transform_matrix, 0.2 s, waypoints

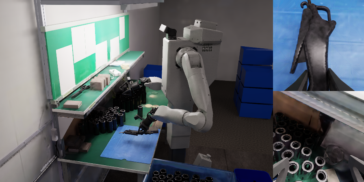R 446 -241 290, 94 0 -34, 11 -95 29, 89. L 343 127 83, 55 -16 -82, -29 -96 -1, 30. Camera 557 1793 1029, -11 -93 -34, -99 11 0
right matrix: 0.324 0.108 0.940 0.446 0.310 -0.951 0.003 -0.241 0.894 0.291 -0.341 0.290; gripper: 0.089
left matrix: 0.781 -0.291 0.553 0.343 -0.246 -0.957 -0.157 0.127 0.575 -0.013 -0.818 0.083; gripper: 0.030

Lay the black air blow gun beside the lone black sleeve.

left matrix: 0.754 -0.381 0.535 0.337 -0.310 -0.925 -0.221 0.104 0.579 0.001 -0.816 0.104; gripper: 0.019
